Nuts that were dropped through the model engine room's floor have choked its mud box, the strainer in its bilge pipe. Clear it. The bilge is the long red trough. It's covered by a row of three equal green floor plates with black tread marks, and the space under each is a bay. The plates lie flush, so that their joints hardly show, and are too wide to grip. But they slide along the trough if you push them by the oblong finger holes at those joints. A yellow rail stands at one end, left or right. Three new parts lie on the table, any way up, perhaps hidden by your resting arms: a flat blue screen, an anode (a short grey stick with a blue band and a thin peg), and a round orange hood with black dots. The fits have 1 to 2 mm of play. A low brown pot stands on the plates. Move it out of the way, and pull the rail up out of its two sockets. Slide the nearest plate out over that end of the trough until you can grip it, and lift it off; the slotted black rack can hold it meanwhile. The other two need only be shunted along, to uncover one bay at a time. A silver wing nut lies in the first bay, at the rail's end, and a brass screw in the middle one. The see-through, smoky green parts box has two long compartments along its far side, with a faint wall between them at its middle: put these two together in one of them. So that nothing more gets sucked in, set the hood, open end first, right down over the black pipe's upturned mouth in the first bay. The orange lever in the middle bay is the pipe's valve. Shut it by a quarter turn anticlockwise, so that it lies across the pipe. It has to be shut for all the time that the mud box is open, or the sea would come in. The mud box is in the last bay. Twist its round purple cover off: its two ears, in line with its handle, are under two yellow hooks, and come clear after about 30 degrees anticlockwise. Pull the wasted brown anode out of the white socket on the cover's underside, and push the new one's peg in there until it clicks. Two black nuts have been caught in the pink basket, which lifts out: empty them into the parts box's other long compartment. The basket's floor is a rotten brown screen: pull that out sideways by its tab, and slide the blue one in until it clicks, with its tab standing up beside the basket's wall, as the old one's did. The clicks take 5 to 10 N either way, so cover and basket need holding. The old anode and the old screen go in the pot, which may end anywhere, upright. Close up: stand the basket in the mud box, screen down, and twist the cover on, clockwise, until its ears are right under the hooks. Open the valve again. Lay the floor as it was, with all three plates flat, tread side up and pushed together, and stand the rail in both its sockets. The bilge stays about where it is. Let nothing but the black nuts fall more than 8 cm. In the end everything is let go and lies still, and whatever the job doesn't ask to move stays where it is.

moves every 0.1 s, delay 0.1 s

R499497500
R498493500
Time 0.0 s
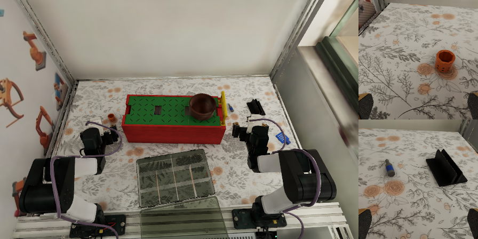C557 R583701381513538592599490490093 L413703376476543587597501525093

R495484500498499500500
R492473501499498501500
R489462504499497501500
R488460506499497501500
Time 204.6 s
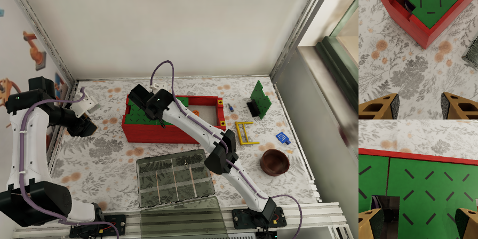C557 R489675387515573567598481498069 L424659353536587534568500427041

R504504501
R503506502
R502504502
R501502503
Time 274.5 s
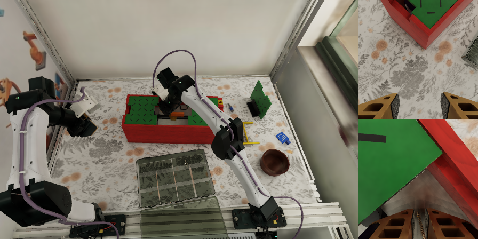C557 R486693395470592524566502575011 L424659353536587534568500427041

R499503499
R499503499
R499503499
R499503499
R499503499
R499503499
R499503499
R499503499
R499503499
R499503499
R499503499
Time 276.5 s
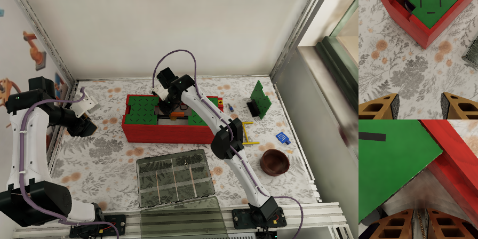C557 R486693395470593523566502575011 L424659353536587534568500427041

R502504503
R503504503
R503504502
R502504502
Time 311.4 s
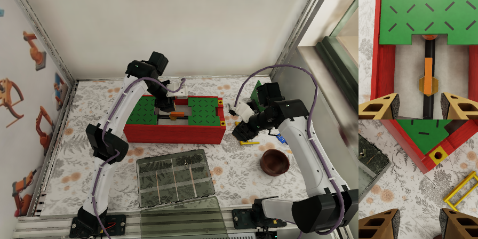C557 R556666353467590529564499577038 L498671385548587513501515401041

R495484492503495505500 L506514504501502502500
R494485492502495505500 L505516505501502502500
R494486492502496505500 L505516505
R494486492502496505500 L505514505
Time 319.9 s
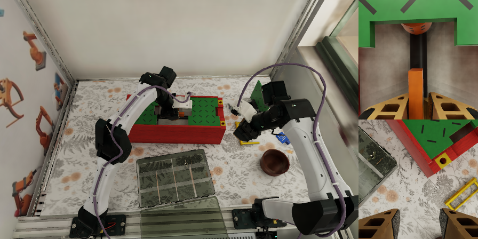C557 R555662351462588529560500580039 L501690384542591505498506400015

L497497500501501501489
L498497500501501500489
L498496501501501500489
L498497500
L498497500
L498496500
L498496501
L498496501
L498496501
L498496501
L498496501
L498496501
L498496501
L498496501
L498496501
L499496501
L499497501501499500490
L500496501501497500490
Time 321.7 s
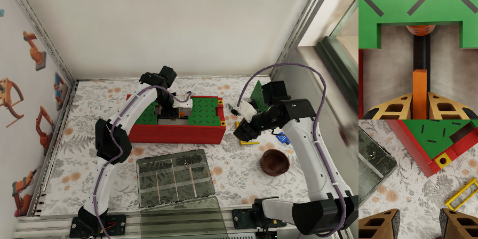C557 R555662351462588529560500580039 L501690384542590505498507400012

L499497502501491500490
L498497503500485500490
L497498503499478500490
L497497504499474500490
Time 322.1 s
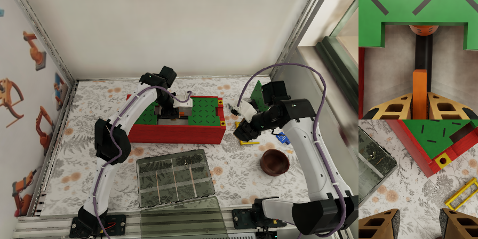C557 R555662351462588529560500580039 L501690384542590508504506400012

L497497504498471500490
L497497505498470500490
L496497504498468500490
L496497503498467500490
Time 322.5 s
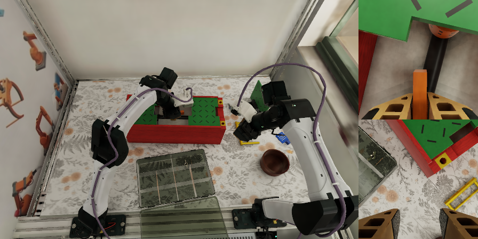C557 R555662351462588529560500580039 L501690386540591515526504404011

L496497503498467500490
L496497503498468500490
L495497502499468500490
L495498502499467500490
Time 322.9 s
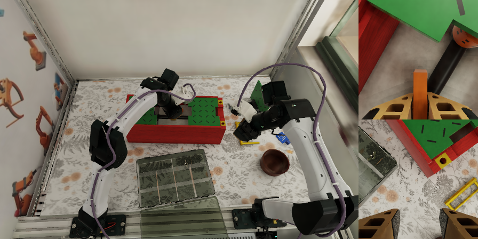C557 R555662351462588529560500580039 L501690387535591522551501414011

L495498502500467500490
L495498501500467499490
L495498501500467499490
L494498500500468499490
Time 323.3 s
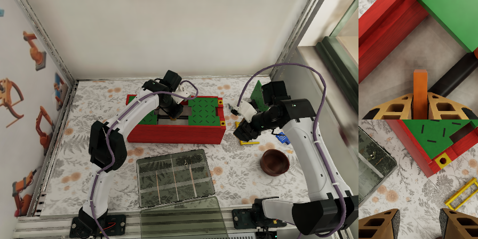C557 R555662351462588529560500580039 L500690388527591530573501431011

L494498500500467499490
L494498500501466499490
L494498499501466499490
L494498499501467499490
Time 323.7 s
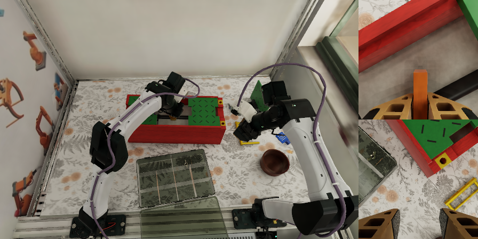C557 R555662351462588529560500580039 L498690389518592536588501453011

L494497498501468500490
L495497498501468500490
L496497499501469500490
L496497499501471500490
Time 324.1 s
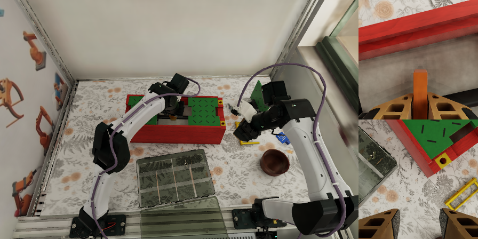C557 R555662351462588529560500580039 L497690390507591540598501482011

L497497498501477500490
L498497498502482500490
L499497498502488500490
L500497498502491500490
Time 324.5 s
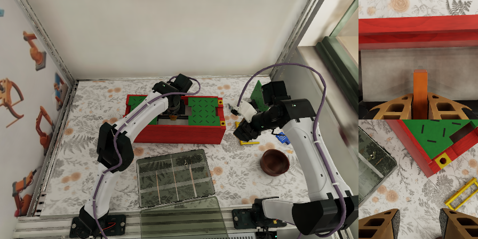C557 R555662351462588529560500580039 L496690390501592540600500496011

L500497498502492501490
L500497498502493501490
L500497498502494501490
L500497498502494501490
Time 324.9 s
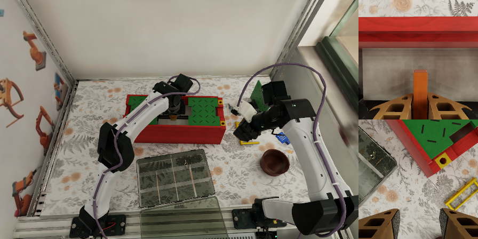C557 R555662351462588529560500580039 L496690390500592540600500499011

L500497498502494501490
L500497498502494501490
L500497498502494501490
L500496498502494501490
L500497498502494500490
L500497498502495500490
L500497498502495500490
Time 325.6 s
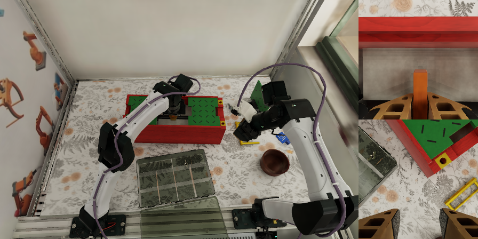C557 R555662351462588529560500580039 L496690390500592540600501499011

L500497498502495500490
L500497498502495500490
L500497498502495500490
L500497498502495500490
L500497498502495500490
L500497498502495500490
L500497498502495500524
L500497498502495500524
L500497499501497500519
L497498504
L496498506
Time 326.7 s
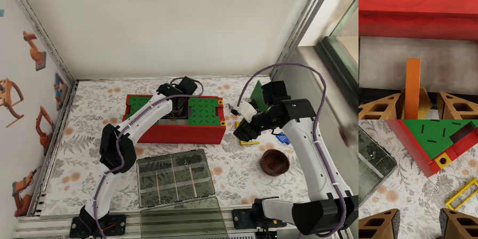C557 R555662351462588529560500580039 L497689387496591541600502504034

L496501505
L496502505
L495502505
L495502505
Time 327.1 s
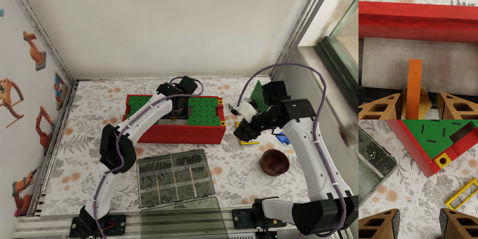C557 R555662351462588529560500580039 L497689388496591541600502505034

L496502505
L496502505
L496502505
L496502505
L496502505
L496502505
L496502506
L497502504
L498502504
L498502503
L499502503
L499502503
L499502503
L499502503
L499502503
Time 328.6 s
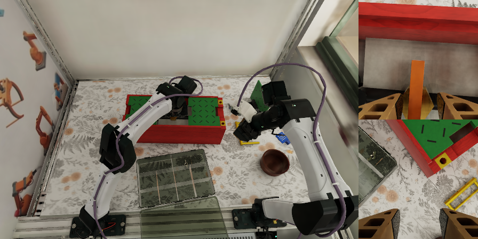C557 R555662351462588529560500580039 L497689388496591541600502505034

L499502503
L501502502
L503502501
L504502500
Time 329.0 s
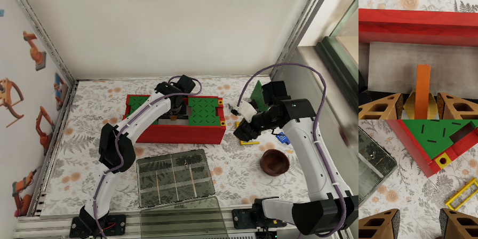C557 R555662351462588529560500580039 L495689389495591541600503504034

L504502499
L504499500
L504496500
L502486500
L501476500
L492469498498501498536
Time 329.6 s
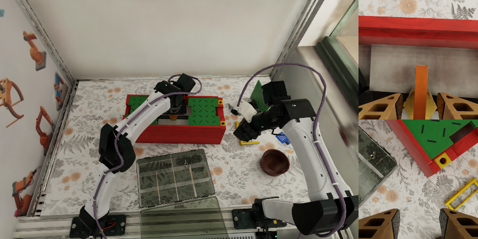C557 R555662351462588529560500580039 L496685389497590543600501504034

L483472496496501499536
L468480493493502499518
L460479492493503498500
L456480491494504496500
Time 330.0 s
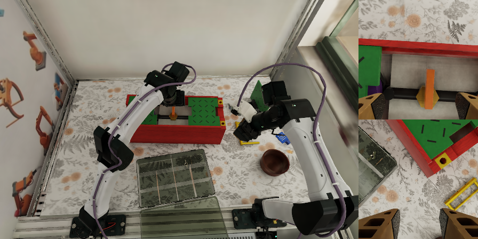C557 R555662351462588529560500580039 L488673391500590544600498505069

L457481490497505495500
L461491491498506494500
L466499496500507493500
L479503502501506493500
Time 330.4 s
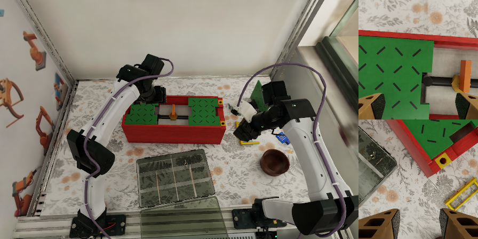C557 R555662351462588529560500580039 L470667387503591541600494504069

L484505505503506493500
L489505507504506493500
L489507505504506493500
L492503506504505493500
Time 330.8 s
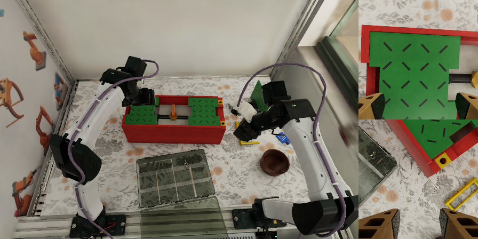C557 R555662351462588529560500580039 L462668386507591541600492502069

L496503506504505494500
L500505506504505495500
L501507505503504495500
L501507504503504495500
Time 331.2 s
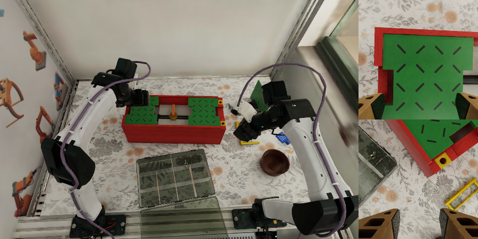C557 R555662351462588529560500580039 L458670386510590543599489500069

L501506505503503495500
L503504504503503496500
L504504504503503496500
L505506504503502496500
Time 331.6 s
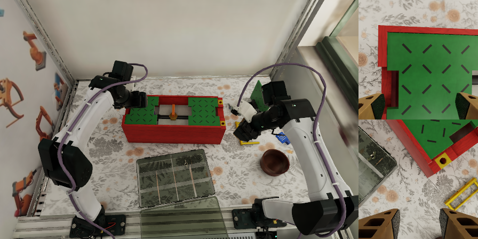C557 R555662351462588529560500580039 L456672387511589544599488499069

L505505504502502496500
L506502504502502497500
L507500504502502497500
L507501504502502497500
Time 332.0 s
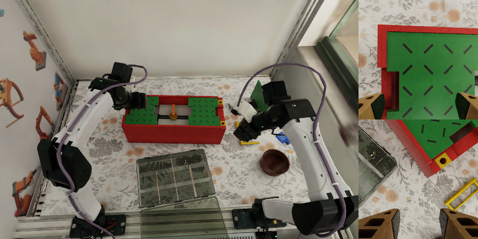C557 R555662351462588529560500580039 L455673386512589544599488499069

L507501504502502497500
L506501503502502497500
L506501503501502497500
L506502502501502497500
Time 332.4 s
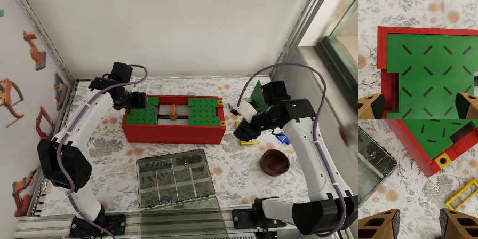C557 R555662351462588529560500580039 L455673387512589545599488498069

L506501502501502497500
L506501502501501497500
L506502502501501497500
L506501502501501497500
L506501502501501497500
L506502502501501497500
L506501502501501497500
L506501502501501497500
L506501502501501497500
L506501502501501497500
L506501502501501497500
L506502502501501497500
L505501501
L503500501
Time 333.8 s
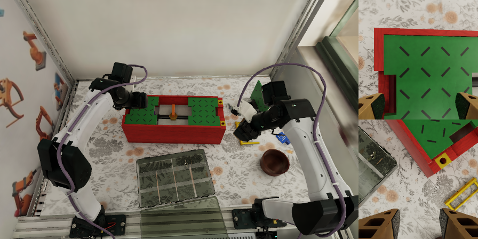C557 R555662351462588529560500580039 L456673387513588545599486497069

L502499501
L502499500
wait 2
L501503500
L501505500
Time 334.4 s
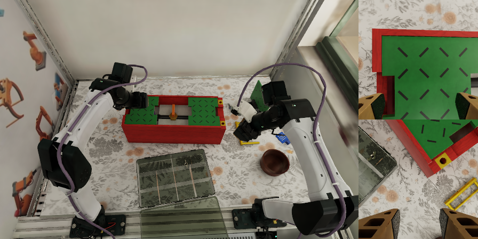C557 R555662351462588529560500580039 L457673388514588545599486497069

L500511501
L500513502
L500512502
L499509503
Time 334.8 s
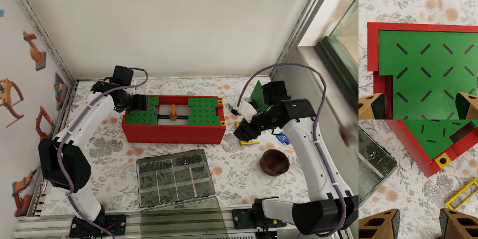C557 R555662351462588529560500580039 L457678387514589544599486497069

L499506504
L499506503
L499507503
L499505502
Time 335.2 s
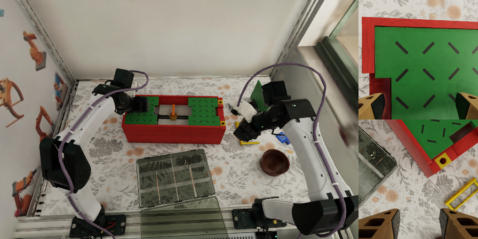C557 R555662351462588529560500580039 L457681387514588545599485497069

L499503503
L499503503
L499503502
L499503501
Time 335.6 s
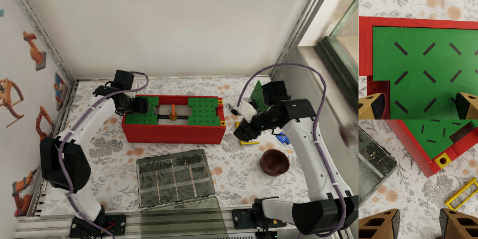C557 R555662351462588529560500580039 L457681388515588546599485497069

L499503500
L498503500
L498503499
L498503499
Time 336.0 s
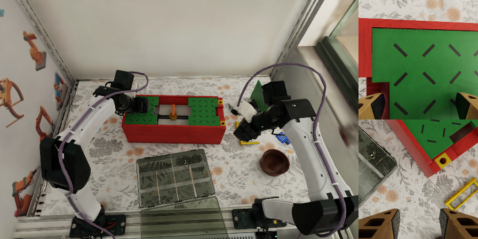C557 R555662351462588529560500580039 L457681388515587546599484497069

L498503499
L498503499
L498503499
L498503499
L498503499
L498503499
L499503499
L499503499
L499502499
L499503499
L499503499
L501503499
L503503499
L506503499
L510503498
L515503498
L519502498
L524502498
L526503500
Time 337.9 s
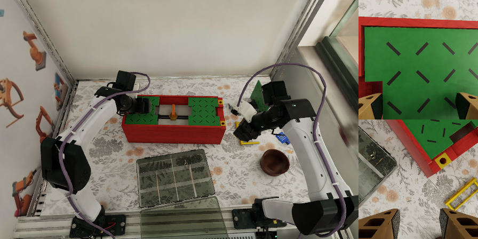C557 R555662351462588529560500580039 L460681387516587546599484495069

L531502501499497501500
L536502502499497500500
L542503502498497500500
L546503501498497501500
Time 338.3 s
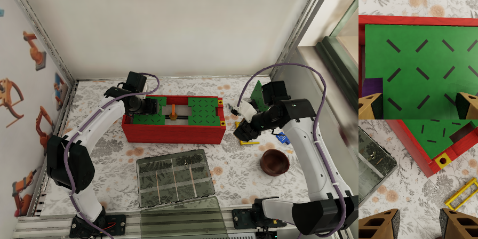C557 R555662351462588529560500580039 L470681386517587546599484494069

L534504501498496501500
L532504500498496501500
L528505500498495501500
L529504501499496501500
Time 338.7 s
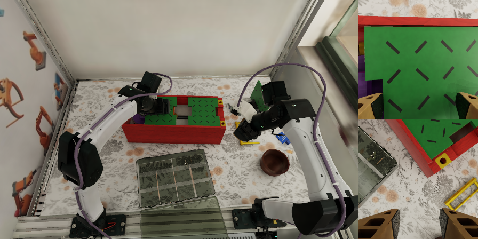C557 R555662351462588529560500580039 L480681387517587546599484495069

L524505500499497501500
L521505500498497502500
L518505501498497502500
L519505501499497502500
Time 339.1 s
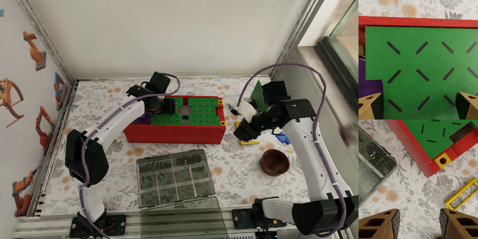C557 R555662351462588529560500580039 L486680387517587546599484495069

L518506499499497502500
L516506500499497502500
L513506501498498502500
L513506501498498502500
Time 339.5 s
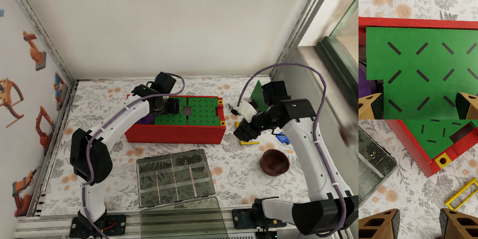C557 R555662351462588529560500580039 L490681386516587546599484496069

L513506500
L515506499
L513506499
L510506500
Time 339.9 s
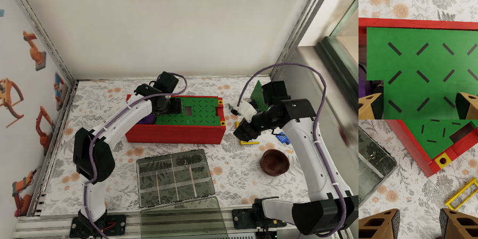C557 R555662351462588529560500580039 L491681387516587546599484496069

L509506500
L509506500
L507506500
L506504500
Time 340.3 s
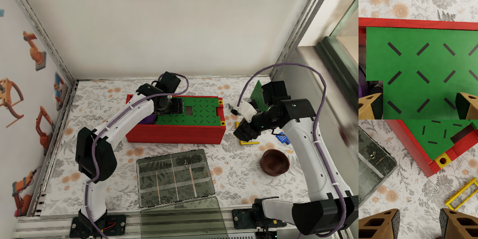C557 R555662351462588529560500580039 L492681387515588546599485497069

L506504500
L506504499
L506504500
L506504500
L506504500
L506504500
L506504500
L506504499
L504504499
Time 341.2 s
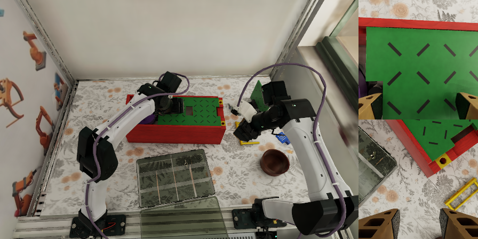C557 R555662351462588529560500580039 L493681387514588546599485498070

L502504499
L501503499
L501503499
L501504499
L501504499
L501503499
L501503499
L501504499
L501503499
L501503499
L501500499
L500496499
L496487500
L493478500
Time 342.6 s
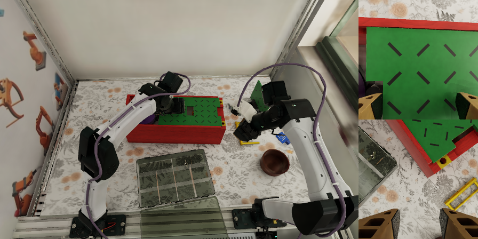C557 R555662351462588529560500580039 L493681387514588545599486498070

L482471500497500502500
L471470500494500504500
L458482498490501508500
L447495496486502510500
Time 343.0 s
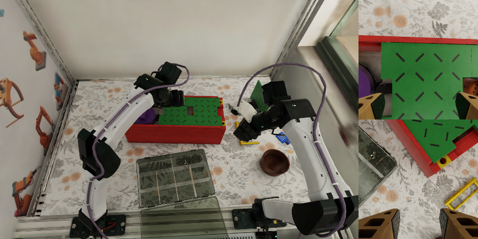C557 R555662351462588529560500580039 L490667389514587547599485499070

L450506492485503511500
L454512490485504510480
L459515490486505509480
L463514491488505508490
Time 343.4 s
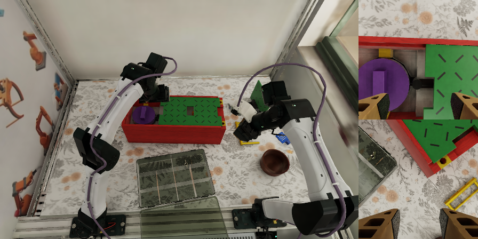C557 R555662351462588529560500580039 L477668389506592538600493501055

L469511494490504506500
L475511495492504504500
L481511495493503503500
L483511495494503503500
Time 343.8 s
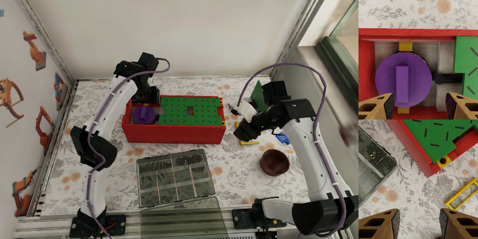C557 R555662351462588529560500580039 L469670388502595532600498500050

L484513494493503503500
L484514494493502503500
L485513494494502502500
L487515494494502502500
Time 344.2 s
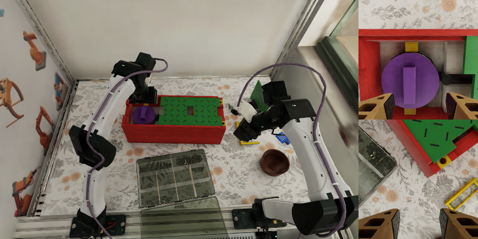C557 R555662351462588529560500580039 L466672389501595530600500499050

L488514494495502501500
L491509496497501500500
L493504498
L494498500
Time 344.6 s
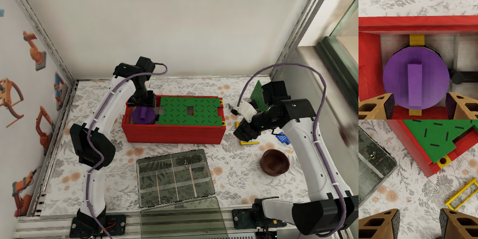C557 R555662351462588529560500580039 L464677387498597524600502498050

L494497500
L494497499
L494497499
L494497499
L494497499
L494497498
L494497498
L494497498
L494497499
L494497498
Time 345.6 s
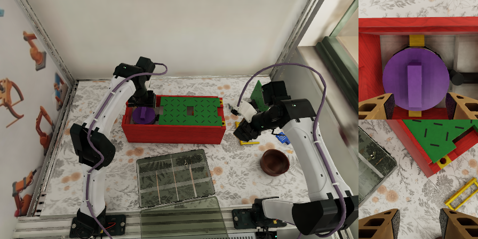C557 R555662351462588529560500580039 L464677387498597525600502498050

L495496499
L496495498
L496494498
L496494498
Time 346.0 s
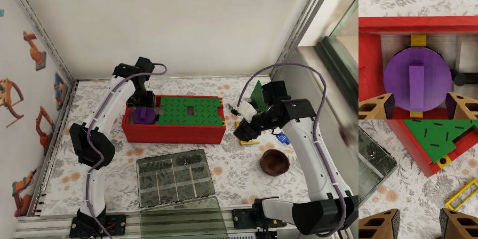C557 R555662351462588529560500580039 L464678387498597524600502498050

L496494498
L496494498
L497494499
L499493499
L500494499
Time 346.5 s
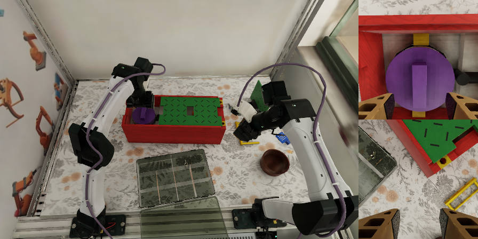C557 R555662351462588529560500580039 L463678387499597524600502498050

L500496499
L500497499
L500497500
L500497500
L500497500
L500497500
L500497500
L500497500
L500497500
L500497500
L500497500
